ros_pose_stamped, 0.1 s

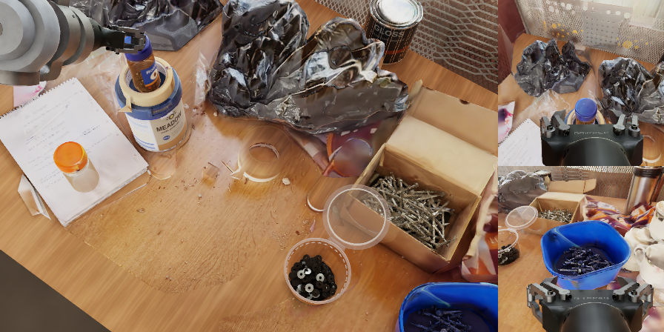R 292 -353 138, 77 19 -60, 24 -97 0, 102. L 486 411 337, 64 23 -73, 34 -94 0, 75. Camera 122 -78 953, 39 26 -88, 55 -84 0
right_pose: {position: {x: 0.2922, y: -0.3526, z: 0.1383}, orientation: {x: -0.890, y: -0.105, z: -0.441, w: 0.054}}
right_gripper: {position: 0.1018}
left_pose: {position: {x: 0.4860, y: 0.4107, z: 0.3375}, orientation: {x: -0.917, y: -0.163, z: -0.360, w: 0.064}}
left_gripper: {position: 0.0751}

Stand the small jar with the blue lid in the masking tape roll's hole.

finished: true
